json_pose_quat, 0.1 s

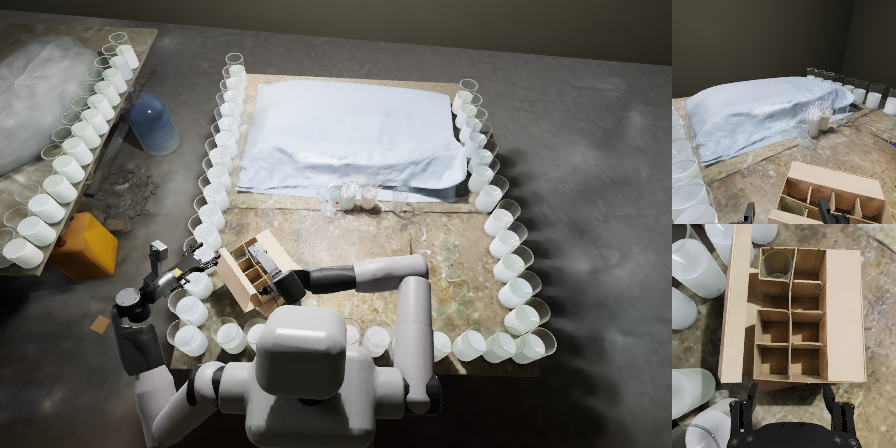R 343 158 205, 37 31 -88, 64 -77 0, 70. L 414 365 276, 80 -52 -30, -54 -84 5, 70. Camera -105 -32 1320, 52 -1 -85, 3 -100 2
{"right": {"position": [0.343, 0.158, 0.205], "rotation": [0.085, -0.911, -0.330, -0.232], "gripper": 0.070}, "left": {"position": [0.414, 0.365, 0.276], "rotation": [0.184, 0.777, -0.212, 0.563], "gripper": 0.070}}

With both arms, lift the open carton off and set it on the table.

{"right": {"rotation": [0.084, -0.911, -0.331, -0.232]}, "left": {"position": [0.448, 0.318, 0.263], "rotation": [0.221, 0.777, -0.261, 0.529]}}
